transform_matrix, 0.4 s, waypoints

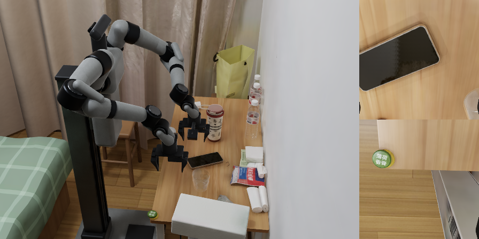R 304 -300 239, 1 0 -100, 100 1 1, 89. L 374 -8 169, 1 2 -100, -100 0 -1, 89. Camera 474 -1535 1319, -9 82 -56, 99 11 0
right matrix: -0.009 1.000 0.013 0.304 1.000 0.009 -0.002 -0.300 -0.002 0.013 -1.000 0.239; gripper: 0.089
left matrix: 0.004 -1.000 0.008 0.374 -1.000 -0.004 0.022 -0.008 -0.022 -0.008 -1.000 0.169; gripper: 0.089

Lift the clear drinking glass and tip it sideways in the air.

right matrix: -0.013 1.000 0.005 0.303 1.000 0.013 0.001 -0.300 0.001 0.005 -1.000 0.239
left matrix: 0.008 -1.000 0.000 0.415 -1.000 -0.008 0.002 -0.140 -0.002 0.000 -1.000 0.136
